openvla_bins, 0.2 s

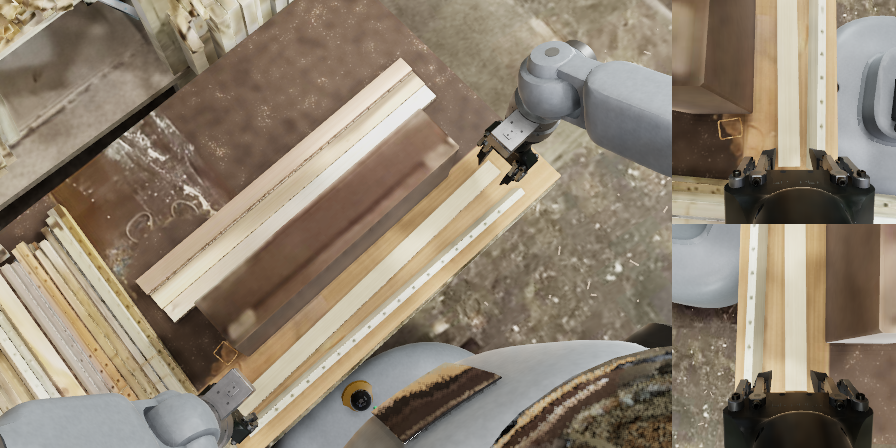R 267 -88 1251, -10 34 93, -69 -70 18, 46. L -145 286 1155, 15 12 98, 68 70 -19, 41. Camera 1246, 0 -26 -97

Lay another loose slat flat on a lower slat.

126 128 138 128 127 128 116 128 130 136 128 128 128 101
